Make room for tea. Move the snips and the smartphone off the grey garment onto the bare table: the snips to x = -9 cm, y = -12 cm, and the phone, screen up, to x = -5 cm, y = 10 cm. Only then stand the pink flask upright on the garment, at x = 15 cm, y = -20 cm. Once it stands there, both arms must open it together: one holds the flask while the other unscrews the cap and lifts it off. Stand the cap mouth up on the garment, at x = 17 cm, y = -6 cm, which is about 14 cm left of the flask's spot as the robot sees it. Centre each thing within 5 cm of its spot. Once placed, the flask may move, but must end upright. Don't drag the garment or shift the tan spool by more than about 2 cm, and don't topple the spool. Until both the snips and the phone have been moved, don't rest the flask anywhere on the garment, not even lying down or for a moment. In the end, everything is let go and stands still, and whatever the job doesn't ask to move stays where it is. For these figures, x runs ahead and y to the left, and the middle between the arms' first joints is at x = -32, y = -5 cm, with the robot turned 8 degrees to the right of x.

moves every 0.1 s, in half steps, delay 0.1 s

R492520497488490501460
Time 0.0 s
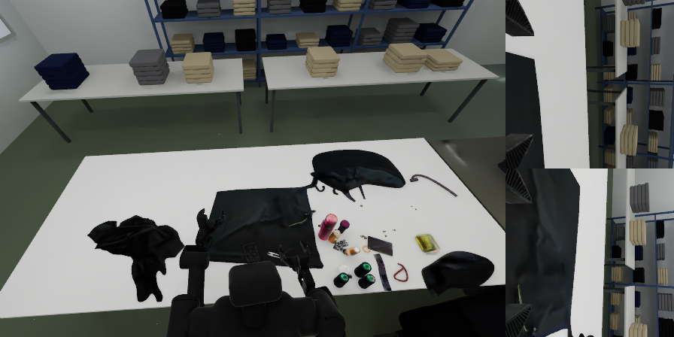C549 R543786367477529593597501523108e572757224 L436780416512524596599497489108e430780271

R482540496474480500460
R486538501474476496460e579512556
R486534505478474496460e584512566
R486542503479470490474
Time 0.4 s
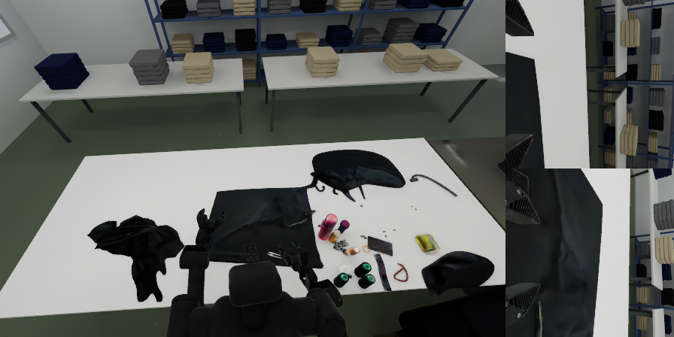C549 R539794366465545582593507536067e580759230 L436780416512524596599497489108e430780271

R486542503479472490484
R486540503479472488494
R486540505481470486500
R484540505483470484500
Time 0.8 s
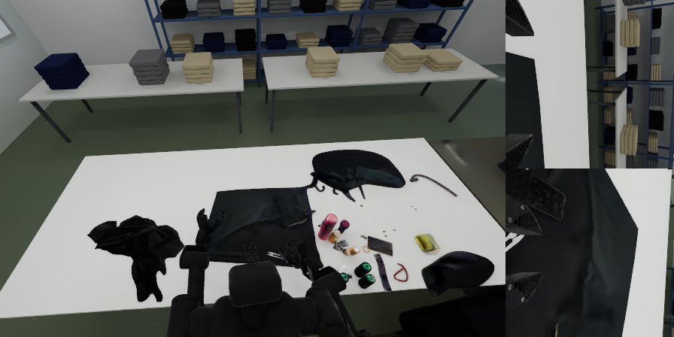C549 R536804365453561564584508554047e592761245 L436780416512524596599497489108e430780271

R484542503484472482500
R482540500484470480500
R482538500486470479500
R484534503486472477500
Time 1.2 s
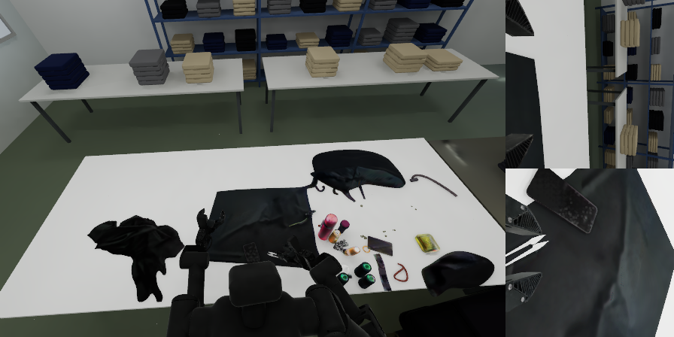C549 R532815364450576543570506571047e601761266 L436780416512524596599497489108e430780271

R484532503486472477500
R486526505488474475500
R490526503488474473500
R487520505488474473500
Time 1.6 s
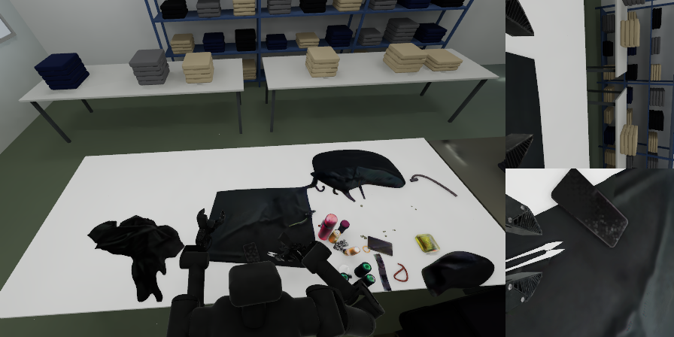C549 R529822362459588525556503583047e603758286 L436780416512524596599497489108e430780271

R493518507489476471500
R491514507491478471500
R493512507492480473500
R491506505495486484500
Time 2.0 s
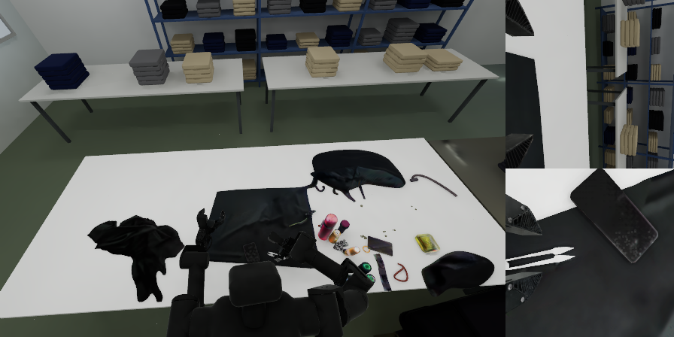C549 R528826362474596511543501590047e599754305 L436780416512524596599497489108e430780271

R495506508494486481500
R498512502490484473500e472430608
R501502514498488480500
R504498518496488476500e460434587
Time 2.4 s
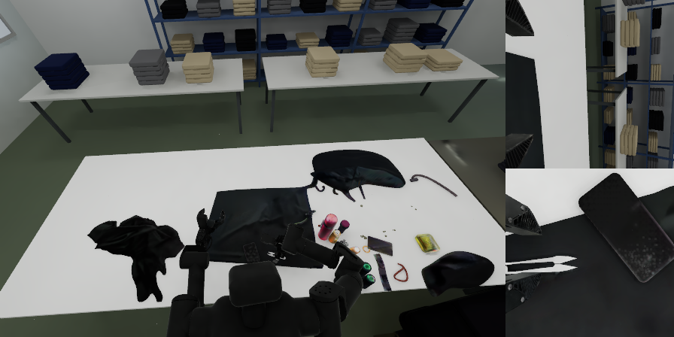C549 R527828362487599505534500594047e593746321 L436780416512524596599497489108e430780271

R500508504491486469500
R500498520498490480500
R505494516501496492500
R506500505
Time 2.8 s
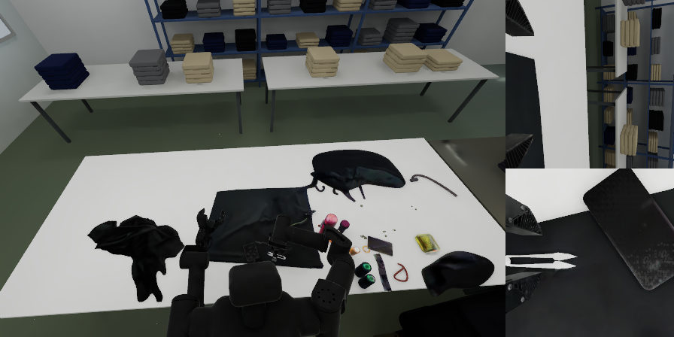C549 R527829362499600500528500596047e586737333 L436780416512524596599497489108e430780271

hold
hold
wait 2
R502506500
R504510500
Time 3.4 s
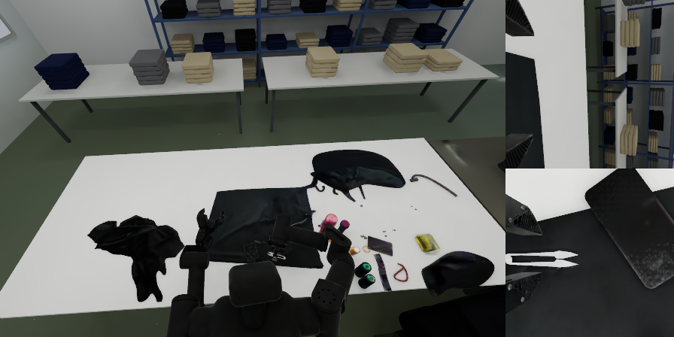C549 R527830363500600500528500596047e586737333 L436780416512524596599497489108e430780271

R504508500
R506510501e505476509
R506512503e505472513
R511506507
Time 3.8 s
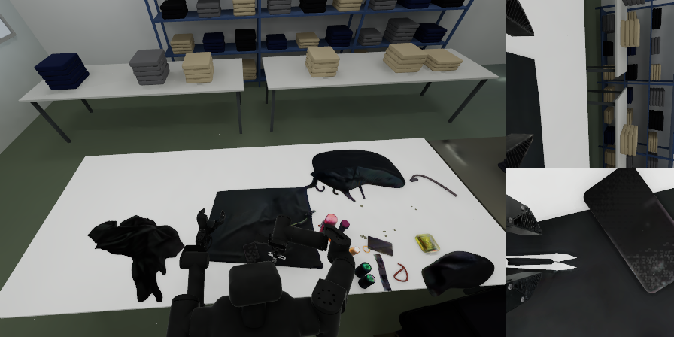C549 R527832362500600499528501596047e586735334 L436780416512524596599497489108e430780271

R508508503
R506512501
R506508501e503476508
R504510500e501472512
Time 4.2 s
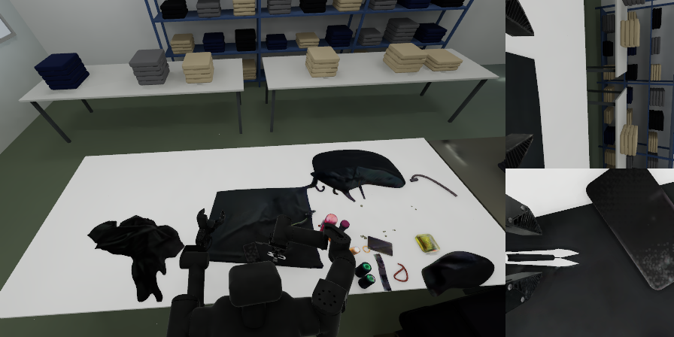C549 R528833362500600499528501596047e586733335 L436780416512524596599497489108e430780271

R509510509
R506508503
R502508498
R500512500
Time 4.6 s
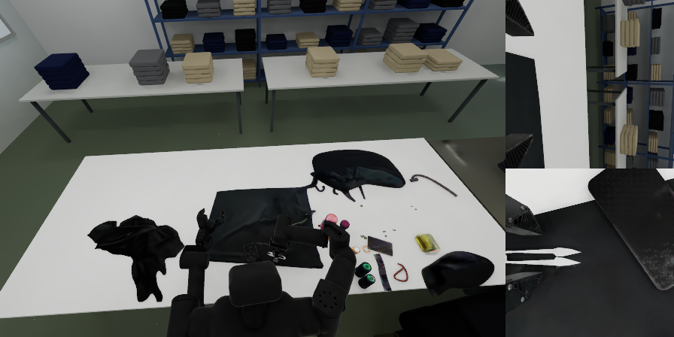C549 R529835363500600500528500596047e586730336 L436780416512524596599497489108e430780271

R500510498e497484508
R500512496e497484508
R504510504
R502508502
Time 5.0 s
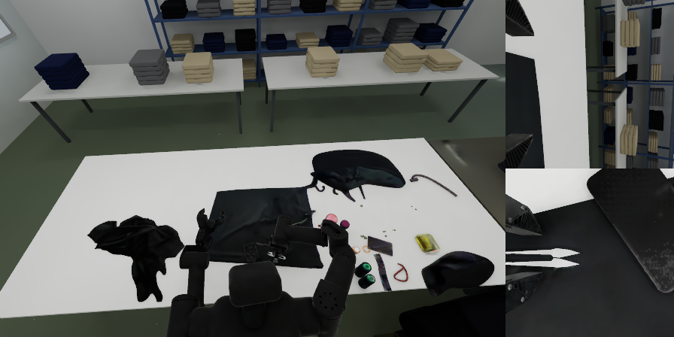C549 R529838363500600500528500596047e585729337 L436780416512524596599497489108e430780271

R498510500
R498514498
R500512496
R500500500
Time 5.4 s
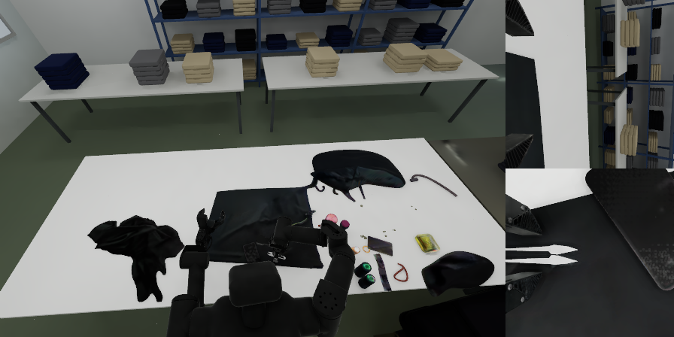C549 R529838364500600500528500596047e585729337 L436780416512524596599497489108e430780271

hold
hold
hold
R500498498500500500460
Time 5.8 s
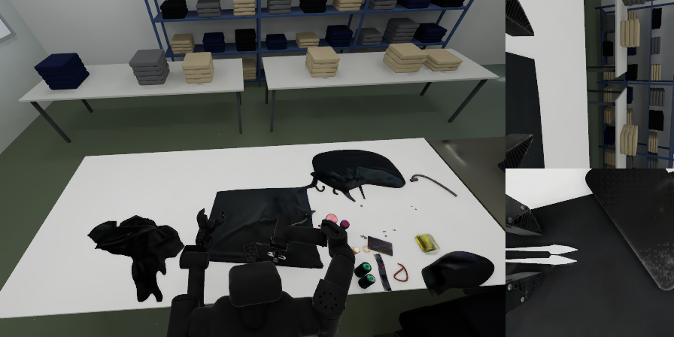C549 R529838364500600500528500596047e585729337 L436780416512524596599497489108e430780271

R500494500500500500460
R500496498500500500469
R500496498500500500488
R500496498500500500488
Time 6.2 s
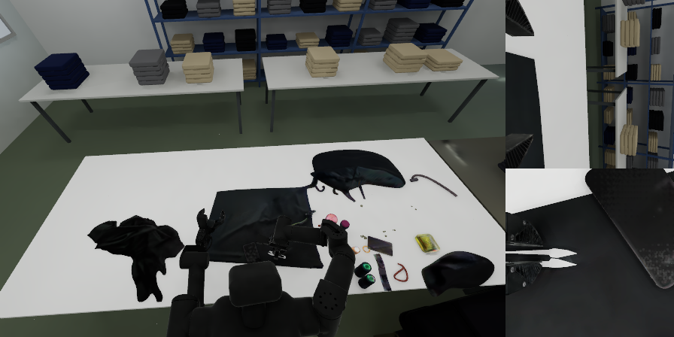C549 R529838364500600500528500596020e585729337 L436780416512524596599497489108e430780271

R500496498500500500488
R500462500
R500428500
R497444512
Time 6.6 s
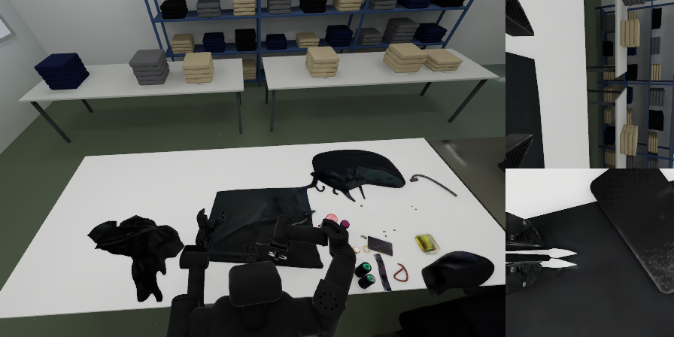C549 R530831362501600499528501596020e585727338 L436780416512524596599497489108e430780271

R497478510e504480504
R500498502e500488504
hold
hold
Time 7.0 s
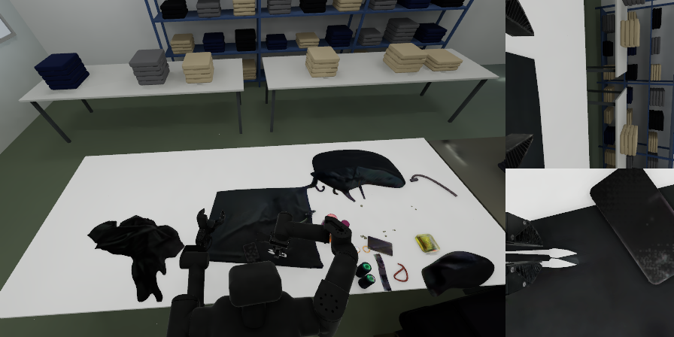C549 R529829363501600500528500596020e586724338 L436780416512524596599497489108e430780271

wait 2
R482498480
R464498458
R453500443
R455502444e477504510
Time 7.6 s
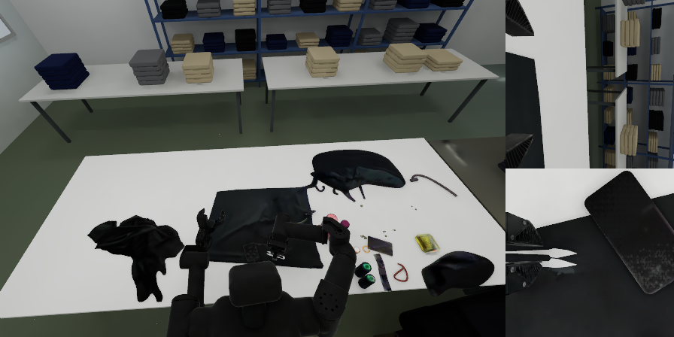C549 R524828357501600501528499596020e584726339 L436780416512524596599497489108e430780271

R457502446e477494514
R464500453
R462500450
R459502446
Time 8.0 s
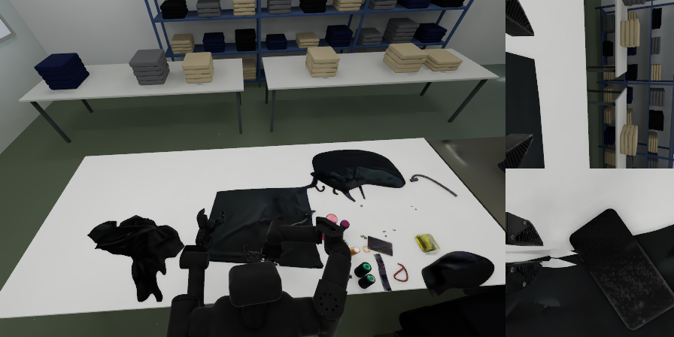C549 R515828347500600501529499596020e579728340 L436780416512524596599497489108e430780271

R459504444
R459504444e471504509
R461510444e469508507
R465514449
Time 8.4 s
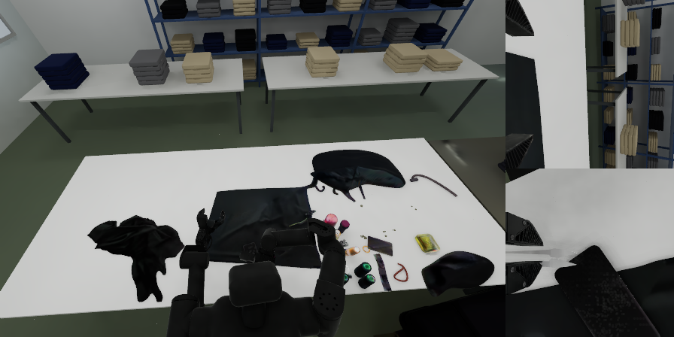C549 R506828337500600501529499596020e573731341 L436780416512524596599497489108e430780271

R470532457
R477546462498498502490
R492544479
R501536488
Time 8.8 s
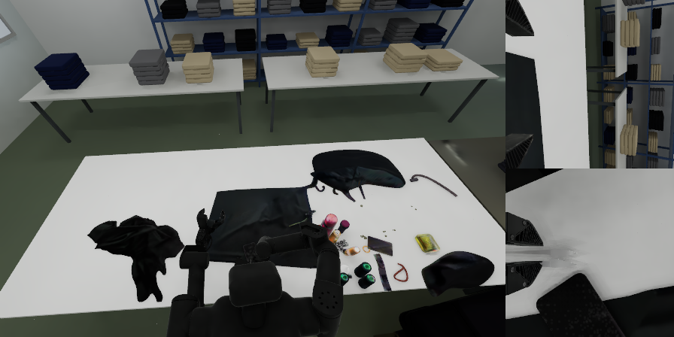C549 R501835330499600501527500596020e568735341 L436780416512524596599497489108e430780271

R502520496498500498524
R503508494498500498524
R502498496500500500520
R504494498500500500508
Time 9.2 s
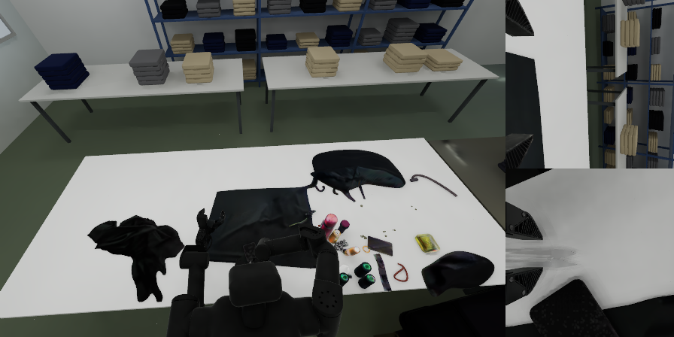C549 R501837330499600500527500596041e567736341 L436780416512524596599497489108e430780271

R502448498
R502402500
R497430510
R499478512
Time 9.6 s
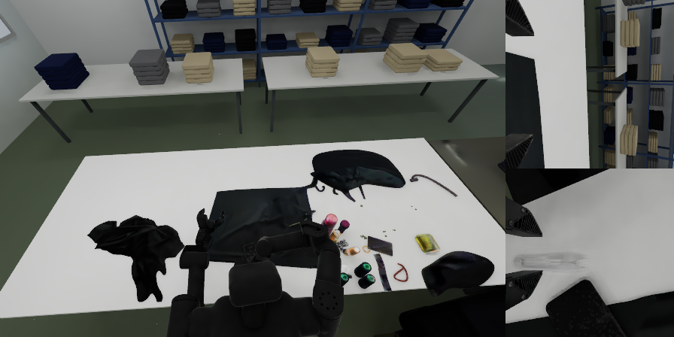C549 R501825329499600500528500596043e569732342 L436780416512524596599497489108e430780271

R504500502
R504500502
hold
hold
hold
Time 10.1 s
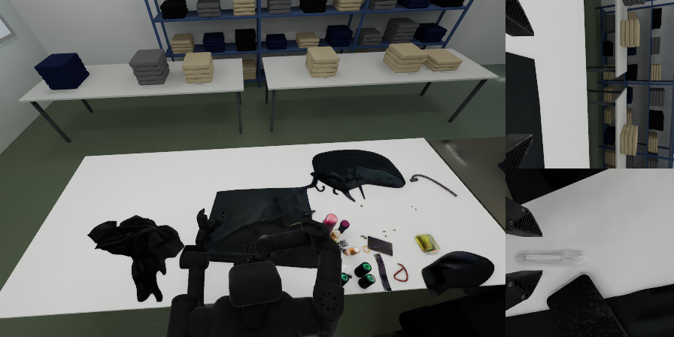C549 R501825330499600500528500596043e570730342 L436780416512524596599497489108e430780271

hold
R525490512508512503540
R548480527517522508540
R560478528519526510540 Le468494499
R558476527519526510538 Le458492498
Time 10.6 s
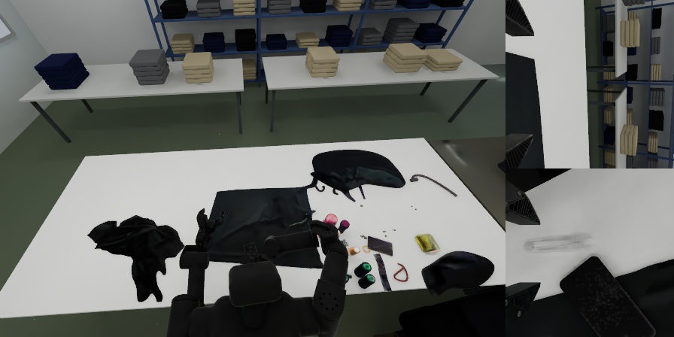C549 R508822334497600509537493592076e579729339 L436780416512524596599496489108e429780271

R558476527519524510527
R556476527519524510516
R558476525519526510506 L518516484487498491490e480496502
R558474527519526510500 L533534467471494483490e489498507
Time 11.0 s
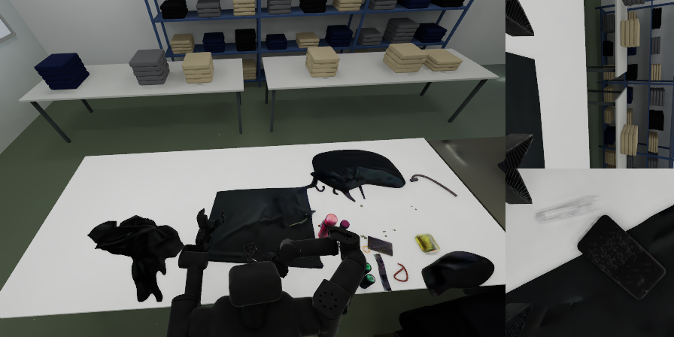C549 R521817342493596527556481581109e599726328 L437782414512527595599493490107e427779272

R558476527519526508500 L544536462467496485492
R558476527519526508500 L546532462469496485500
R558478525519526510500 L540532463471494487500
R560478528519526510500e555488425 L542534464471496487500e520500522
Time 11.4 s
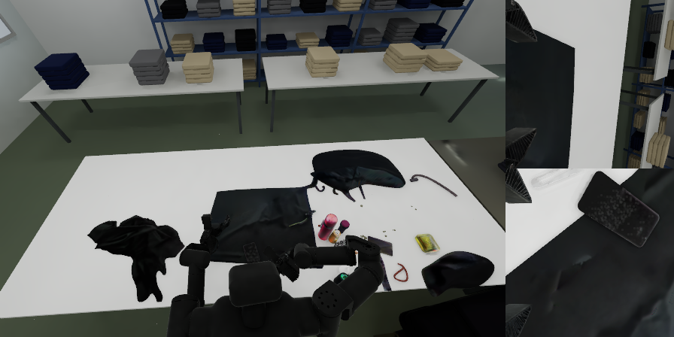C549 R533811349494590543571474565109e612723315 L446791406512548587598481497099e432780275

R560480526519524510500 L542534462471498487500e516498526
R560482526519526510500 L534538463471498491500
R562482526517526508500 L540538461471498491500
R562484526517526508500 L542534462471498491500
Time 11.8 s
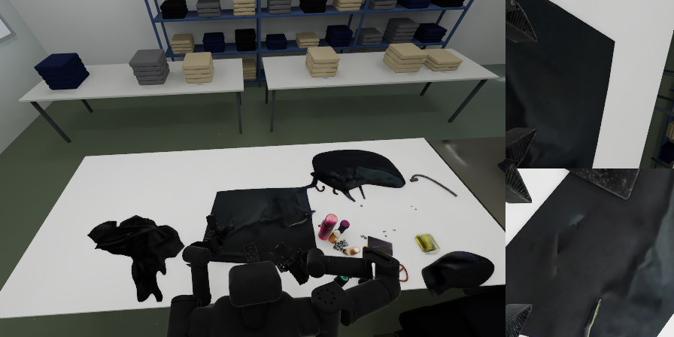C549 R546807356497582557584471547109e620719302 L455799398516565574596472504099e438779279

R562486526519526508500 L538538463472498493500
R562490522519524510500 L538540463472498495500e485496515
R560490522517524510500 L542542460472500495500e487498511
R564492522517526508500 L538544459472500497500
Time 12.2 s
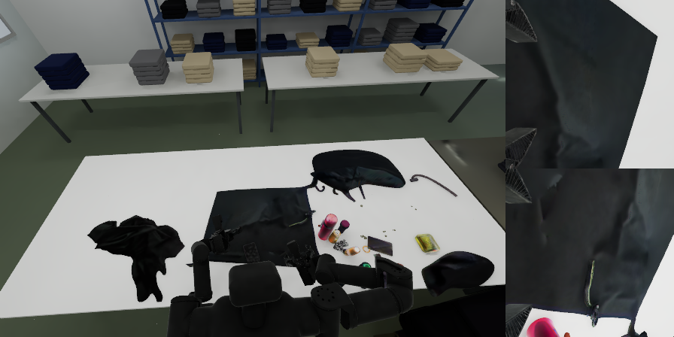C549 R558803362503573569592472526109e624715293 L464807390518578560594469512099e439779283

R564490526519526508500 L538544457474500500500
R566494524517526508500 L542542458474500500500e491498505
R566494526517526508500 L544540456474500502500e489498505
R566494528519524508500 L536542453474502504500
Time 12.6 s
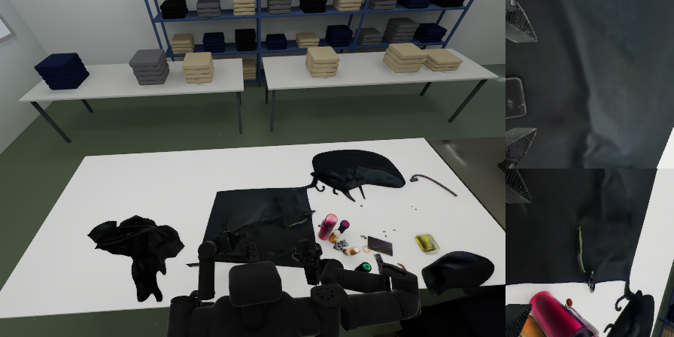C549 R569800368511563577597475507109e626713288 L472814383518586547594470518099e440779284

R566496528519524508500 L538542453476500504500
R566498526517526508500 L538542453475498506500e494498503
R560498526517526508500 L543538452475500506500e442492519
R556498525519524508500 L534538453477502508500
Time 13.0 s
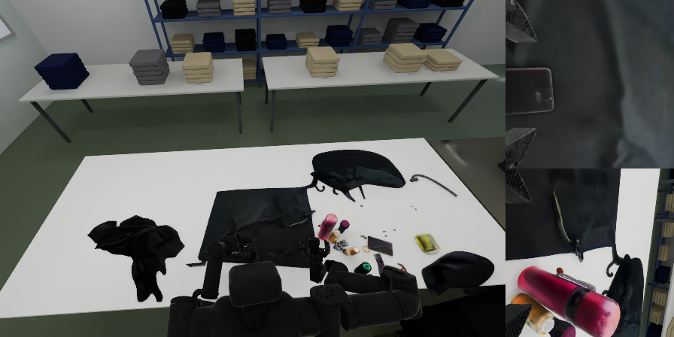C549 R584797376524551582597483482109e625715288 L483822374517594531593474525099e437777287

R550500523517522508500 L520538456479502514500
R545502518515520507500 L518532457481502512500e424462561
R521502510510512503500 L500522474487502511500
R517504508508510503500 L496520476487500511500
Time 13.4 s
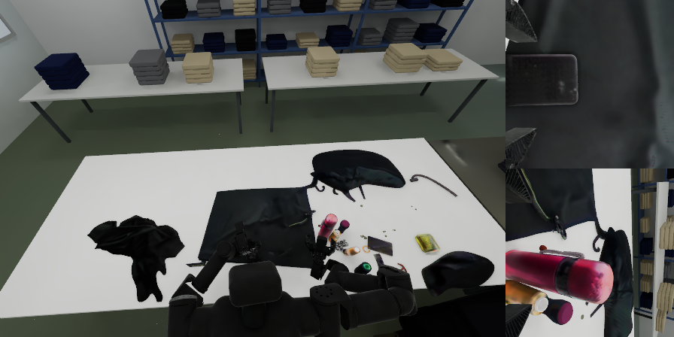C549 R593797380534543584594489467109e624718291 L489827368513597521595482527099e423772296

R521500512511514507500 L501520472485498511500e472470544
R517502508508510505500 L494518477489500511500
R511502507508508503500e494522501 L490516481489498511500
R515498507510512503500e494526501 L492518477485496509500e485474535
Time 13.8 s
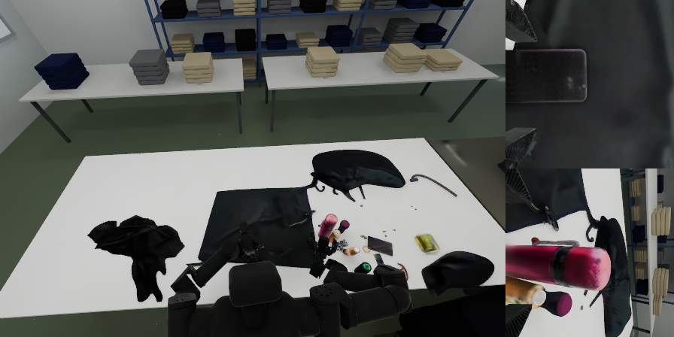C549 R597796382539538584591495460109e623722292 L492829366509598515595487530099e421768303

R512502505508510505500 L488516479487498509500
R508502505506506505500 L484516482489498511500
R511500507506506503500 L488516479487496511500e493474533
R509500507504504500500 L488512481489498511500e491472533
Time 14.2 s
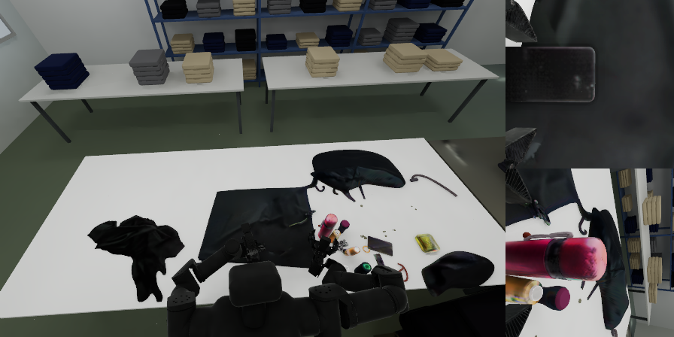C549 R600796383543535583589499454109e622724293 L495830363506599509594492532099e421764309

R507500507 L481512486489498513500
R509498507 L484516482487496513500
R506498505 L483512484489496509500
R504498502 L479510488493498505500
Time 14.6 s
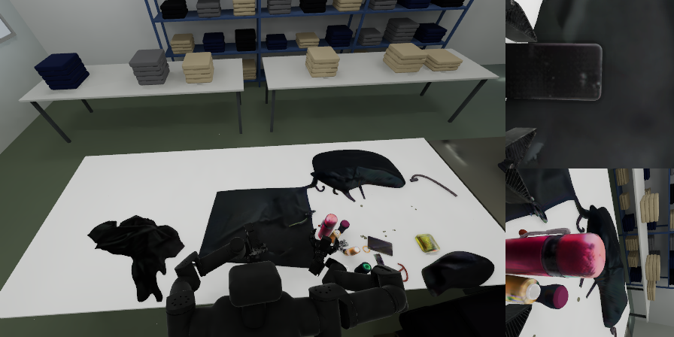C549 R601796384544535583589499454109e622725293 L496831363501600506594497533099e422761314

L475510488493498505500
L475510486493498505500
L477508488493498505500
L477508488493498505500
L485506493
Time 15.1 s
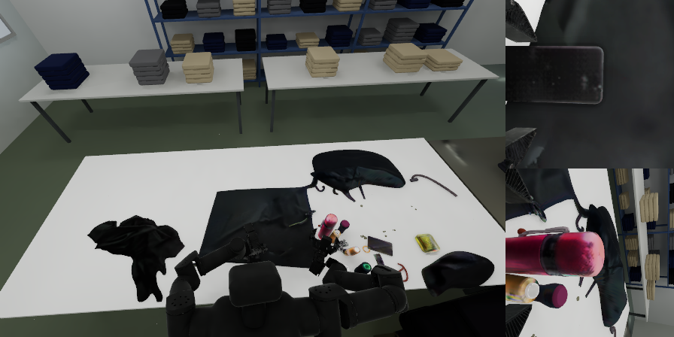C549 R601796384544534583588499453109e622725293 L494832362500600504594499533099e422760314

L490504495
L494502495
L496502498
hold
